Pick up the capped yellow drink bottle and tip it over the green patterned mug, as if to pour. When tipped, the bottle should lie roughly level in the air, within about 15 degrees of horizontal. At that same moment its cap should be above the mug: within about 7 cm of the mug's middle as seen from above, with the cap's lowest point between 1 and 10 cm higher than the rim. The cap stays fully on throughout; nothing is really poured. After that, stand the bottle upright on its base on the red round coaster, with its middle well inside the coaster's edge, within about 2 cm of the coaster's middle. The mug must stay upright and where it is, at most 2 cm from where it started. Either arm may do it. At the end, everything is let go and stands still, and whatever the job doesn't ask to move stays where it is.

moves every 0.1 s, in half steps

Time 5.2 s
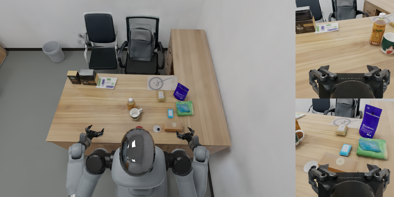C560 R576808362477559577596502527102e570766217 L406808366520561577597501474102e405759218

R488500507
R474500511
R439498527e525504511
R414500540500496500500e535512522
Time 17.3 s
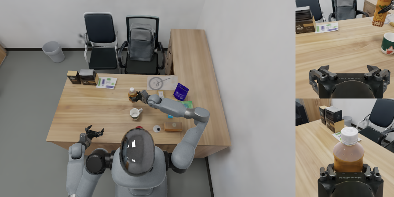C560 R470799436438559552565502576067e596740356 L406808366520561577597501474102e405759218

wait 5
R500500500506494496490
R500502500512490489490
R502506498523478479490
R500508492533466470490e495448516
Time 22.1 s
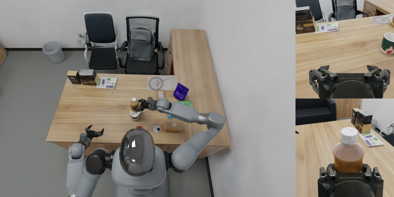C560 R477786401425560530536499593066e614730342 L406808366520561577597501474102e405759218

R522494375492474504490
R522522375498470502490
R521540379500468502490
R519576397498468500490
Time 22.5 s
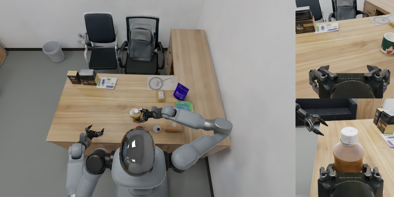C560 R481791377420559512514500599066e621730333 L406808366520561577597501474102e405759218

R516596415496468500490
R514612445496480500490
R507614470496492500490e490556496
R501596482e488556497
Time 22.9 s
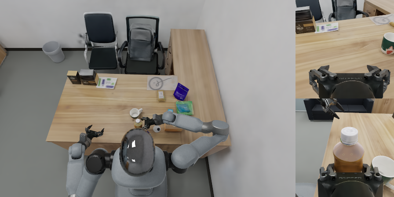C560 R484812368420559501501500600066e620736332 L406808366520561577597501474102e405759218

R500572490
R498550498
R498542496
R498530496
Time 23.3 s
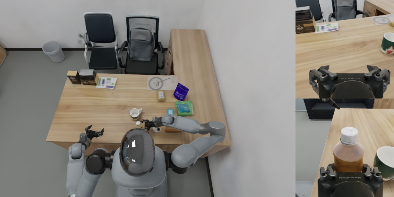C560 R484823367419559501502501600066e618742332 L406808366520561577597501474102e405759218

R498522496
R498514496
R498508496
R498504496
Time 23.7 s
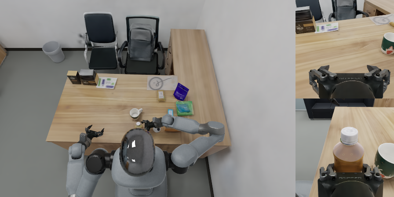C560 R484826367419559501502501600066e618743332 L406808366520561577597501474102e405759218

R496500496e500510494
R496500496
R498498496
R498498496
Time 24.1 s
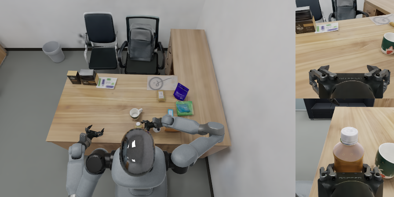C560 R483826367419559500502501600066e618744332 L406808366520561577597501474102e405759218

hold
hold
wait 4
R502500500500500500536
R502500500500500500536
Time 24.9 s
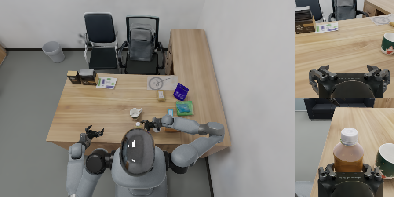C560 R483825367419559500501502600080e618744332 L406808366520561577597501474102e405759218

R500502500500500498530
R502504500500500498511
R510492502
R522482501
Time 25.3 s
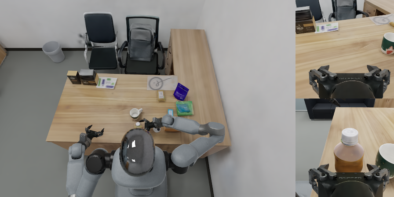C560 R484824367419559500501502600101e619743330 L406808366520561577597501474102e405759218

R550460502
R568440501
R572426505
R568420503
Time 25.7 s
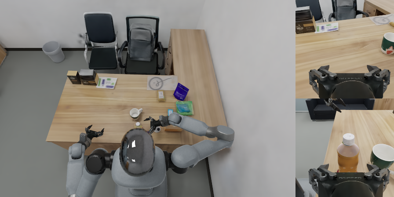C560 R497812366419559499501502600101e626735321 L406808366520561577597501474102e405759218

R548440504e526476447
R528462505e514490463
R510484500
R504496500
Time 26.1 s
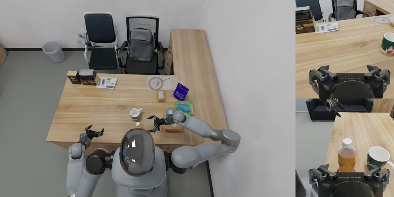C560 R502805367419559500501501600101e630731314 L406808366520561577597501474102e405759218

hold
hold
hold
hold
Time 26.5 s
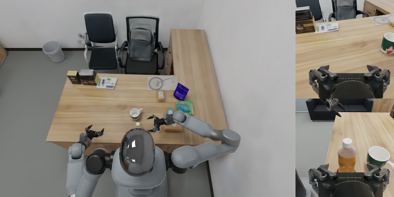C560 R502805367419559500501502600101e630731314 L406808366520561577597501474102e405759218

hold
hold
hold
hold
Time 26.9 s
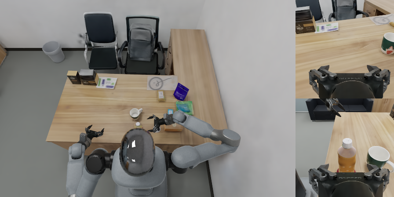C560 R502805367419559500501502600101e630731314 L406808366520561577597501474102e405759218

hold
hold
hold
hold
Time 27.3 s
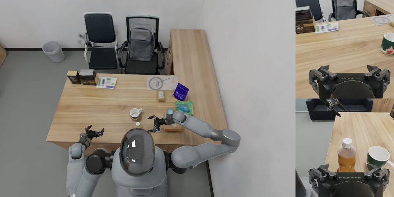C560 R502805367419559500501502600101e630731314 L406808366520561577597501474102e405759218

done
